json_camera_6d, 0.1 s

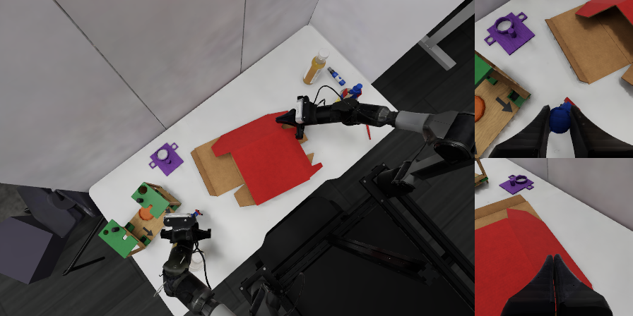R 147 -132 819, -85 3 53, 9 -98 19, 0. L -151 194 759, -3 -39 92, 100 0 3, 19. Camera 948, 1 -20 -98
{"right": {"position": [0.147, -0.132, 0.819], "rotation": [-0.520, -0.213, -0.827, 0.090, -0.977, 0.194], "gripper": 0.000}, "left": {"position": [-0.151, 0.194, 0.759], "rotation": [0.013, -0.922, -0.388, 1.000, 0.002, 0.028], "gripper": 0.019}}

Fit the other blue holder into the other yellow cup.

{"right": {"position": [0.147, -0.132, 0.819], "rotation": [-0.520, -0.213, -0.827, 0.091, -0.977, 0.195], "gripper": 0.000}, "left": {"position": [-0.145, 0.194, 0.766], "rotation": [-0.005, -0.922, -0.388, 1.000, -0.003, -0.006], "gripper": 0.000}}
